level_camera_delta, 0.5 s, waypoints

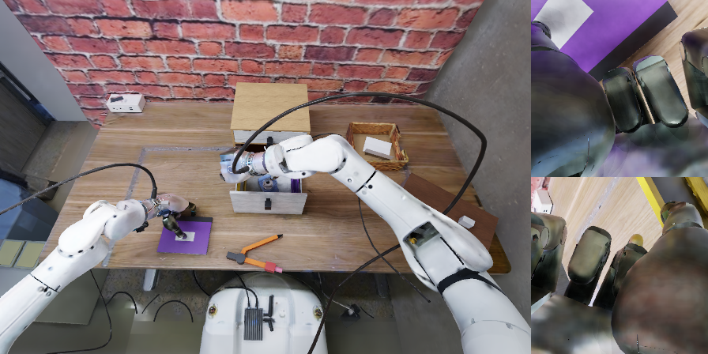R -79 671 441, -2 92 40, 100 3 -3, 31, tips 41 -140 240, 43 -180 240, 32 -140 150, 53 -143 143, 67 -149 120. L -261 809 308, 16 95 -25, 9 24 97, 74, tips -15 126 242, -15 213 239, 4 149 142, 22 154 133, 41 162 118. Camera 833, 0 85 52, 100 0 0

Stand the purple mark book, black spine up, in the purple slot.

R500500500500500500503t500500500i500500500 L496501447500500500502t500501500i500499500
